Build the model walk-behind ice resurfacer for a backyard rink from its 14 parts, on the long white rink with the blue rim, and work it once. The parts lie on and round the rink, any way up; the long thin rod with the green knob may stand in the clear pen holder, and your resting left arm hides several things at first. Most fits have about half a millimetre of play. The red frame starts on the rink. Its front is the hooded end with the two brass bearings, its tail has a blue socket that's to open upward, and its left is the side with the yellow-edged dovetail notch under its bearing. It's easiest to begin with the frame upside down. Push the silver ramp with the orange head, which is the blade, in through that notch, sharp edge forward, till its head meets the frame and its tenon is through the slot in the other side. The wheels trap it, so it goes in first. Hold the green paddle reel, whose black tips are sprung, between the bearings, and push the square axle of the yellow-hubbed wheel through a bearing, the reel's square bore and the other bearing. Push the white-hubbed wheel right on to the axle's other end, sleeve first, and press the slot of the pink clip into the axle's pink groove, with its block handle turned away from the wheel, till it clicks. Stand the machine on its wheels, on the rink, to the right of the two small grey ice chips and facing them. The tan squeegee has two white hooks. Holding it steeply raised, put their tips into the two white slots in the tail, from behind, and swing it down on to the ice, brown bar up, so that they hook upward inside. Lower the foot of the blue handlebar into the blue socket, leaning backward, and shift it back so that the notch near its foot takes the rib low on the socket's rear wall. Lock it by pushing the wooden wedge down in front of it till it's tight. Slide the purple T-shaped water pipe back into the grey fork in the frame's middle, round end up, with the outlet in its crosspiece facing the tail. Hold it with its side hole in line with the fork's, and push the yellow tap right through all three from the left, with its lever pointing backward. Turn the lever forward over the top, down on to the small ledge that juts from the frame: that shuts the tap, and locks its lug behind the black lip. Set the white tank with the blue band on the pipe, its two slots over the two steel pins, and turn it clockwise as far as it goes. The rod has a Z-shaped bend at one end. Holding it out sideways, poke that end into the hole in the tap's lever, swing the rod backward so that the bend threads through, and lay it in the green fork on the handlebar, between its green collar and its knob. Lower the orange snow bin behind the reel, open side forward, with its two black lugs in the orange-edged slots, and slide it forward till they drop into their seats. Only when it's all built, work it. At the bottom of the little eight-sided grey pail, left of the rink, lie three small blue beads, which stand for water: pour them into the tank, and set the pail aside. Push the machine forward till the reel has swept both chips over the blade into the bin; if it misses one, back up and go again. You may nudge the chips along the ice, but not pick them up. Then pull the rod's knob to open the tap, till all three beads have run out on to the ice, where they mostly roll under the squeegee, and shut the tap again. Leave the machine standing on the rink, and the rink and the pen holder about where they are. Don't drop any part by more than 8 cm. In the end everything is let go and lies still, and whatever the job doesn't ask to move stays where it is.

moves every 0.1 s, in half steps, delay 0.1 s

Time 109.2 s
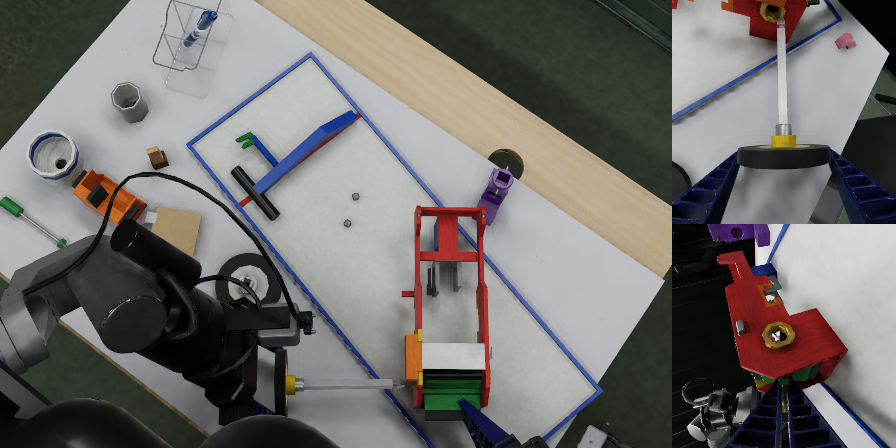C576 R530781268450529581499594466008e557702184 L478783270558577474500468405084e388704257

R500504513
R500504509
hold
hold
